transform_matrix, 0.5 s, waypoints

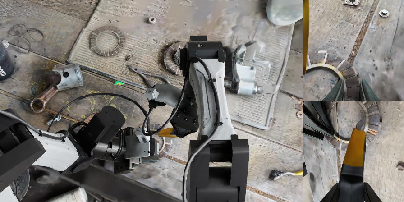R 336 -54 77, -35 5 -94, 94 1 -35, 25. L 264 -6 16, 31 -73 -61, -92 -39 0, 19. Camera 20 -105 1051, 34 14 -93, 38 -93 0
right matrix: 0.006 0.938 -0.347 0.336 0.999 0.012 0.050 -0.054 0.051 -0.347 -0.936 0.077; gripper: 0.025
left matrix: 0.234 -0.923 0.306 0.264 -0.566 -0.385 -0.729 -0.006 0.791 -0.003 -0.612 0.016; gripper: 0.019

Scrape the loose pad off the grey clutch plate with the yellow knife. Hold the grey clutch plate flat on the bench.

right matrix: 0.025 0.962 -0.271 0.374 0.998 -0.009 0.062 -0.052 0.057 -0.272 -0.961 0.078; gripper: 0.008
left gripper: 0.005
